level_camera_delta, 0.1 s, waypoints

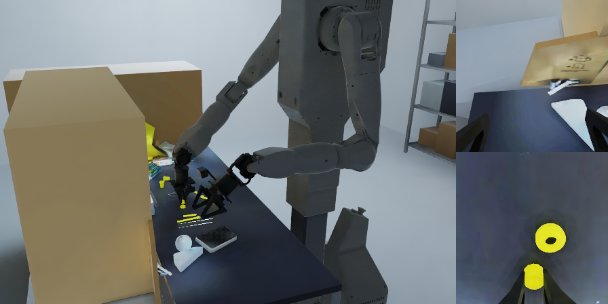R -201 852 1717, 0 100 1, -90 0 -44, 16. L -89 645 1224, -72 59 -35, -34 14 93, 89. Base. Camera 869, 0 34 94, 100 0 0

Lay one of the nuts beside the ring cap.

R500501500500500500516 L500499500 B500499499
